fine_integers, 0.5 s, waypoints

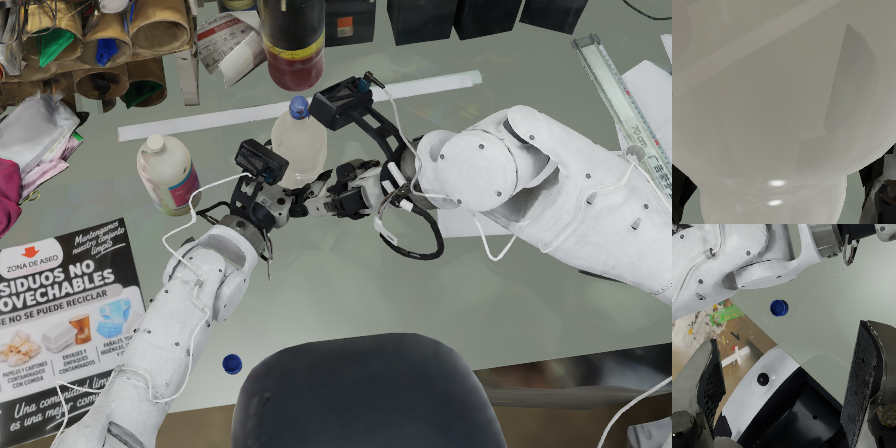R 465 -39 339, 26 65 -72, 54 -71 -45, 55. L 641 -23 99, 75 -65 -13, -65 -76 -2, 77. Camera 60 10 1230, 38 -6 -92, -14 -99 0
46506,-3913,33877,-23802,-5939,-5856,5520,64111,-2260,9880,19425,-7377,17107,7669

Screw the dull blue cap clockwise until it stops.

46507,-3919,33885,-23802,-5937,-5858,5648,64793,-2701,8810,19406,-7029,17111,3663
